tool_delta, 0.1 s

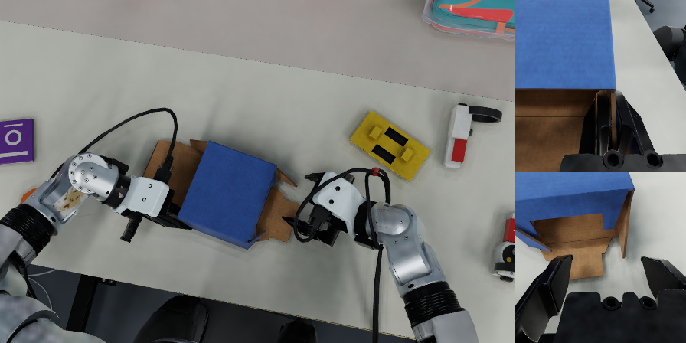R 66 862 176, -73 58 36, 46 3 89, 68. L -107 868 140, 78 54 -31, -35 -3 -93, 3. Camera 899, 0 97 25, 100 0 0

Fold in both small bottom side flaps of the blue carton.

R502482518504498497501 L500500500500500500498
